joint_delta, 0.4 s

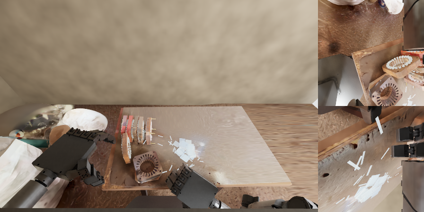R joints 126 -82 -64 33 -85 -95 -32, 253 -106 10, 56 7 -83, -80 -23 -56, 48, tips -107 -45 147, -127 -95 143, -103 -113 149, -52 -80 42, -34 -101 42. L joints -110 -54 9 127 -112 81 -91, 251 230 228, -8 -12 -99, 91 41 -12, 131, tips -106 20 158, -179 163 137, -155 185 137, -47 84 40, -29 104 40. Torso joints 11. Base. Camera 33 -1 758, 72 0 -70, 0 -100 1

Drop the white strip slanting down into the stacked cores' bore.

R516508503532491505489488t500498498i505505499m504505498r500500499l500500500 L500500500500500500500498i500500500m500500500r500500499l500500500 B500500500
